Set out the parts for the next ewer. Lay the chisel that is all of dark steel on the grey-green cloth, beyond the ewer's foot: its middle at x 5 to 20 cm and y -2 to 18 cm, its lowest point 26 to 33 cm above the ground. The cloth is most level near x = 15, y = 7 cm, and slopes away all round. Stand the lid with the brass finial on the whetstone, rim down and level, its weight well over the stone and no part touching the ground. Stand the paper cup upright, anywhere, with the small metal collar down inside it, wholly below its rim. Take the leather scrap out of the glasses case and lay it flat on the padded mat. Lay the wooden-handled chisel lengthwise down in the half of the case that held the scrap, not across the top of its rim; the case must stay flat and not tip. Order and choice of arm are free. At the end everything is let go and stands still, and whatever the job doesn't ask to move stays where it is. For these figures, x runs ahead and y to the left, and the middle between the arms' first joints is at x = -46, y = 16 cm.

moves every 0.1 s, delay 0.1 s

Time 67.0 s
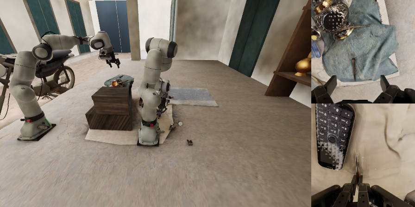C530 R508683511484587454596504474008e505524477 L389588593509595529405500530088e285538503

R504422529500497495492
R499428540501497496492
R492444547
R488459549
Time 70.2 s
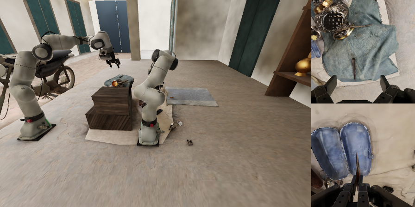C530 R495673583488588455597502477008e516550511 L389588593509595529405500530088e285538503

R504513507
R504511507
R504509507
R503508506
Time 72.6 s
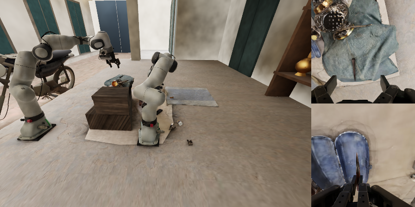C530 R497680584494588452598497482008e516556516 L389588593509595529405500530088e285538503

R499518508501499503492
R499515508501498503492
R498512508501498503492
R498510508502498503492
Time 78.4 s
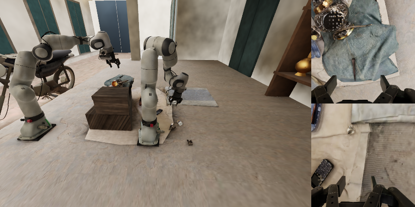C530 R544671539479597513598520506056e503522470 L389588593509595529405500530088e285538503

R518498451510499497500
R515499458507500497500
R514499456507500497500
R512498456508499498500
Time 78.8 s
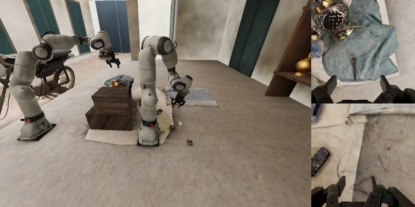C530 R550671528479595522598519509056e499521467 L389588593509595529405500530088e285538503

R511498451510499499500
R508498459507500499500
R507498457508500499500
R505498457508499499500
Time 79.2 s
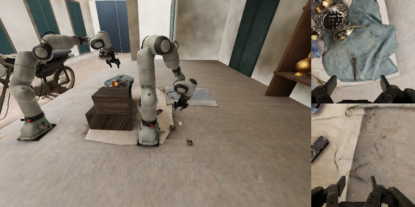C530 R554671516479593530598518513056e499520465 L389588593509595529405500530088e285538503

R505498452510499500500
R504498459508500500500
R503499458508501500500
R502500458509500499500
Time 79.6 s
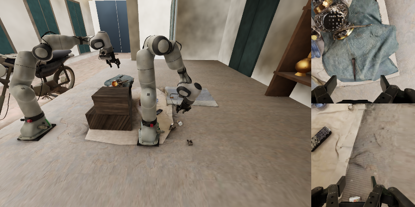C530 R557671504478590538597517517056e500520462 L389588593509595529405500530088e285538503

R500500456510500499500
R499501462509500500500
R497503466508501500500
R496505472507500500500
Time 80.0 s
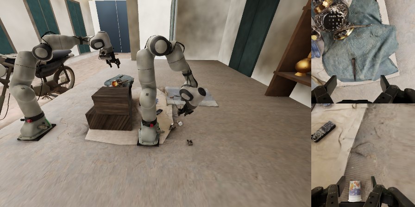C530 R559670493477586546597515520056e501520458 L389588593509595529405500530088e285538503

R494507475506500501500
R493509478505500501500
R493510480505500501500
R493511482504500502500
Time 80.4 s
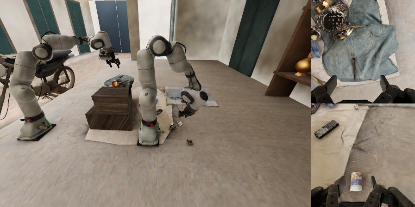C530 R559670486478583551597512522056e502520456 L389588593509595529405500530088e285538503

R494510484503500502500
R495510485503500502500
R496509485503500502500
R496508485503500502500
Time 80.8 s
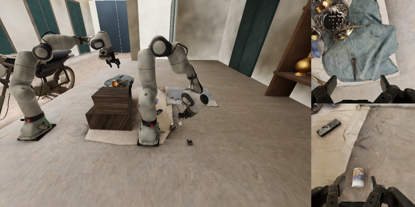C530 R558671483478581554597511522056e504520455 L389588593509595529405500530088e285538503

R497508487
R498507490
R499507493
R499507494
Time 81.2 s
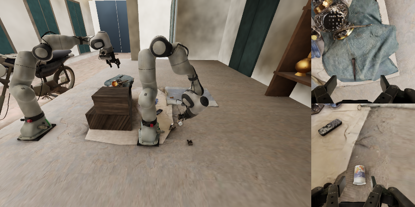C530 R557671481478580556597511522056e505520454 L389588593509595529405500530088e285538503

R499507494
R499507494
R499506494
R499505496
R500503498
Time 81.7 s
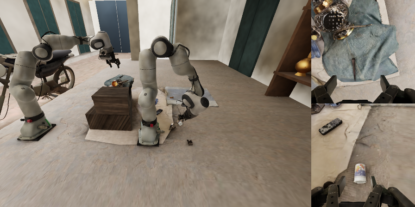C530 R557673480477579556597512522056e506521453 L389588593509595529405500530088e285538503

hold
hold
R499498501
R499498501
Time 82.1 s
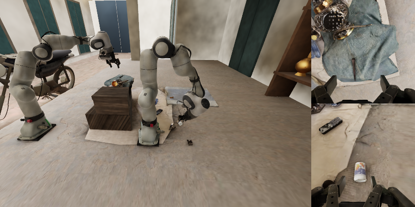C530 R557674479476579556597513523056e509521453 L389588593509595529405500530088e285538503

R499498501
R499498501
R499498501
R499498501
R499498500
R499498500
R499498500
R497508505499499499500
R496515509
R495522512
R495521511
R495524512
R496524511
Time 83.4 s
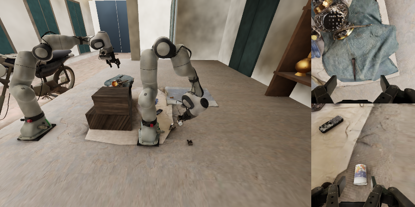C530 R556676482475580555596512525056e510522453 L389588593509595529405500530088e285538503

R497524510
R497523509
R497521509
R498520508
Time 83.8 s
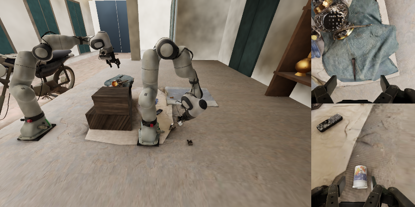C530 R555679484475580555596512525056e513523453 L389588593509595529405500530088e285538503

R499519508
R499519508
R500516507
R501514506
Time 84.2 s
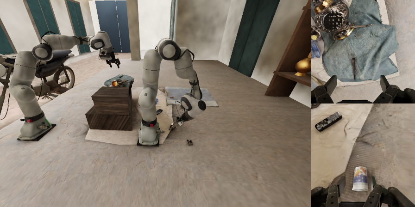C530 R554682485475580555596512525056e516524454 L389588593509595529405500530088e285538503

R501512504
R502511504
R503511504
R503511504
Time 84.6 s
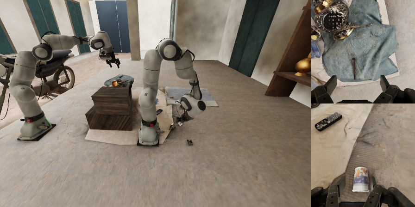C530 R554682485475580555596512525056e517524454 L389588593509595529405500530088e285538503

R501510503
R501508502
R502504501
R503501500
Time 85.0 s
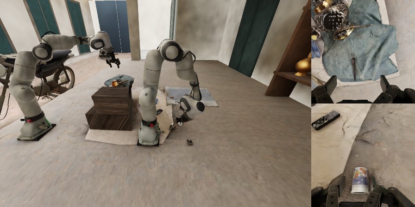C530 R553685486476580555596512524056e519525454 L389588593509595529405500530088e285538503

R503499500
R502498499
R501498499
R500498499
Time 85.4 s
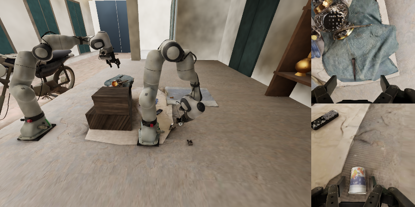C530 R554686487476580555596512524056e521526454 L389588593509595529405500530088e285538503

R499498499
R499498499
R499498499
R499498499
R499498500
R499498500
R499498500
R498498500
R498498500500499500460
R498498500500499500460
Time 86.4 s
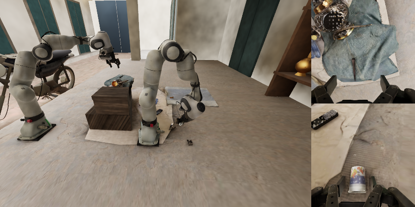C530 R555686486476580555596512523055e521526454 L389588593509595529405500530088e285538503

R498498500500499500460
R499498500500499501462
R499498500500499500468
R499498499500499500468
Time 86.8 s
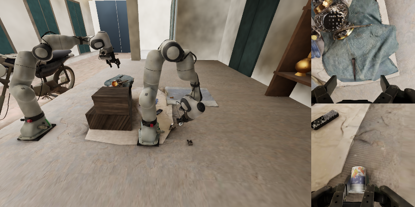C530 R554686486476580556596512524033e520526454 L389588593509595529405500530088e285538503

R500498499500500500468
hold
hold
R498500499
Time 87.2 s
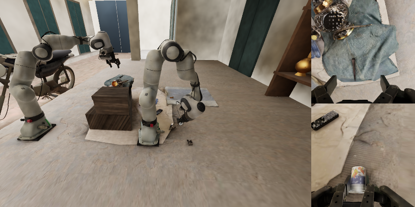C530 R555685487476580556596512524033e520526454 L389588593509595529405500530088e285538503

R498501499
R498501499
R498501499
R498501499
R498501499
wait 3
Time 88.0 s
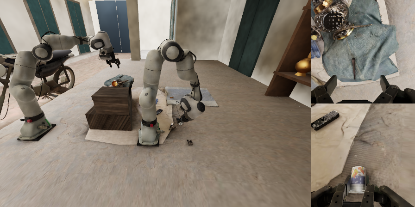C530 R554685486476579556596512524033e520525454 L389588593509595529405500530088e285538503

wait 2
R504482503497500499490
R507464507494499498490
R513461521489499495490
R517463534484499492490
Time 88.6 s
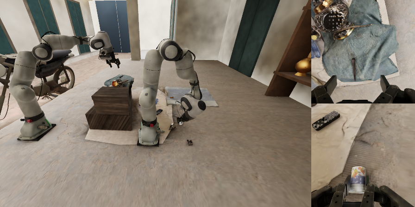C530 R556682486476581553596513525033e516524455 L389588593509595529405500530088e285538503

R513473536484498492490
R511483539482498491490
R511491540481498491490
R511496535484499492490
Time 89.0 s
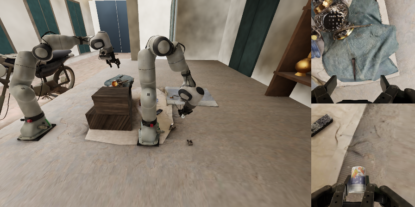C530 R560673497481590539596509525033e502520460 L389588593509595529405500530088e285538503

R511497539483499492490
R513496543483499491490
R514495540486499492490
R513494548486499492490
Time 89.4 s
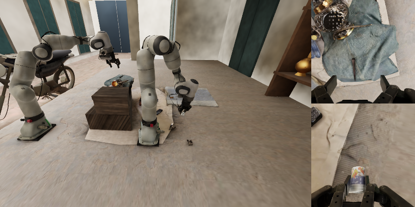C530 R562672506488598519596506526033e499520463 L389588593509595529405500530088e285538503

R513495552485498492490
R512498547488499494490
R508501553487499495490
R505504556485499496490
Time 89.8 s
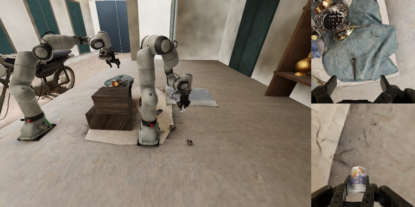C530 R564669515500600500596500527033e499520466 L389588593509595529405500530088e285538503

R505505549488499498490
R501506556487499498490
R500507558484498498490
R496508562480498496490
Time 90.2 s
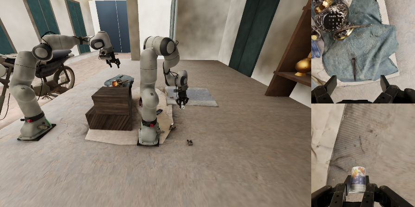C530 R565668524508598483596498529033e504522470 L389588593509595529405500530088e285538503

R492510567479498496490
R487513568478499496490
R484516565478499497490
R482519561477499497490
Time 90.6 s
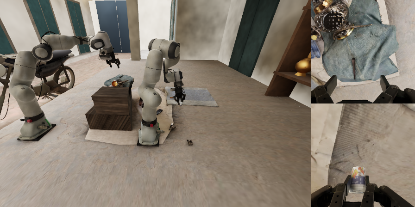C530 R562665537518590460594496533033e513528480 L389588593509595529405500530088e285538503

R480522557476499497490
R476526551475500497490
R474529545476500497490
R479529535483501499490
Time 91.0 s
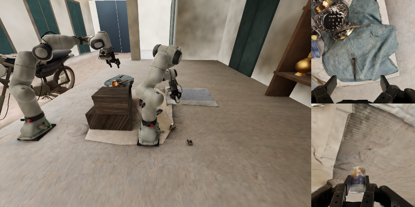C530 R556665549526575439593496536033e519539497 L389588593509595529405500530088e285538503

R483535526488501501490
R488536517491501502490
R491534511493501502490
R491533509495501503490
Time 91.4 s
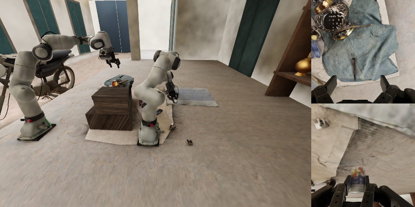C530 R553670554529565430593497537033e520551510 L389588593509595529405500530088e285538503

R490531509497501503490
R490529509498501503490
R491528509499501503490
R491527509499501503490
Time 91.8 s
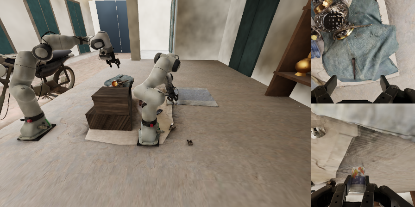C530 R552674554530563428593498536033e521555513 L389588593509595529405500530088e285538503

R491528509500501503490
R490528509500501504490
R490526509500501504490
R490524509500500504490
